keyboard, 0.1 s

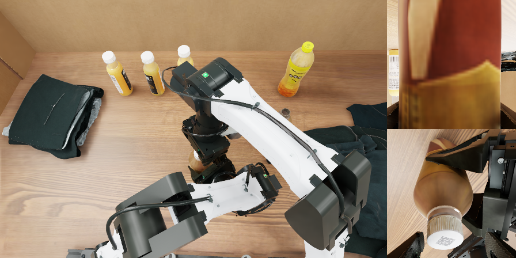R -14 560 212, -16 97 -18, 50 -8 -86, 54. L -18 654 220, -55 46 69, -79 -2 -62, 63. Camera 752, -5 89 45, 100 6 0

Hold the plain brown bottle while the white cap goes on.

R> d8 r9 w7 i2 e1 j1 L> x18
